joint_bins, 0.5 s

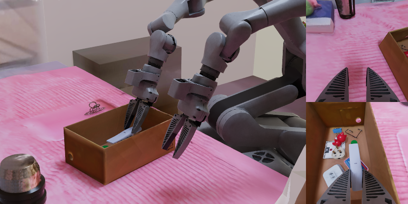R joints 29 17 -92 -33 118 -45 -38, 631 208 66, 43 21 -88, 41 -91 -2, 34. L joints -84 73 152 -80 -118 44 13, 595 559 151, 48 10 -87, 21 -98 0, 53. Camera 1016 1764 833, -27 -88 -38, -96 29 0

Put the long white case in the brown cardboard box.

128 128 127 127 129 129 128 0 128 128 128 128 128 128 128 114
